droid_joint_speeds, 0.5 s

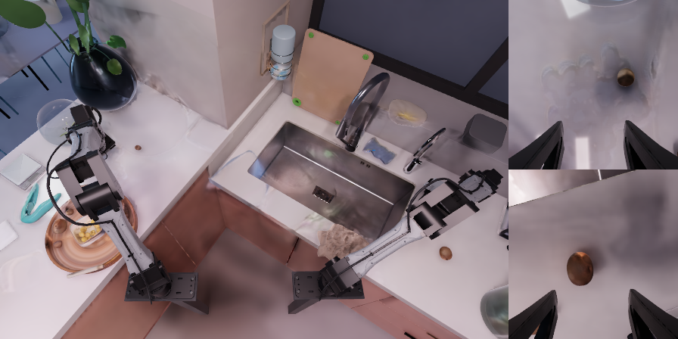R joints -61 149 122 -52 -2 -102, 264 -714 -33, 11 -14 -98, 65 -74 18, 62. L joints 28 125 98 -38 -12 -23, 441 523 75, 27 38 -88, 81 -59 -1, 51. Camera -135 -20 968, 49 -1 -87, -1 -100 1

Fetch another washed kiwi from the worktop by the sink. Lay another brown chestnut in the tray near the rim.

[-0.02, 0.09, 0.13, -0.03, 0.00, -0.03, 0.36, -0.05, 0.08, 0.06, 0.05, -0.02, 0.01, 0.48]
